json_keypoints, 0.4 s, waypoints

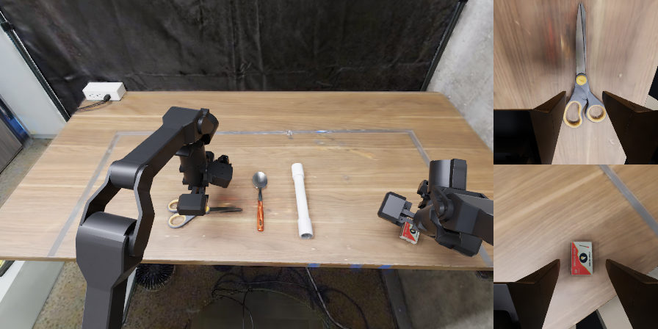R 364 -372 55, 42 -28 -86, -53 -85 1, 57. L 435 153 59, -4 1 -100, -100 1 4, 46. Camera 23 19 632, 68 2 -73, 2 -100 -2
{"right": {"points": [313.5, -338.4, 158.8, 384.6, -338.8, 54.7, 343.3, -404.3, 55.5]}, "left": {"points": [439.5, 151.4, 178.7, 401.6, 153.4, 60.2, 467.4, 152.6, 57.4]}}

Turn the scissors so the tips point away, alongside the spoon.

{"right": {"points": [313.4, -338.5, 158.8, 384.5, -338.8, 54.6, 343.1, -404.6, 55.5]}, "left": {"points": [440.4, 147.9, 157.9, 402.9, 150.1, 39.2, 468.8, 149.6, 36.7]}}
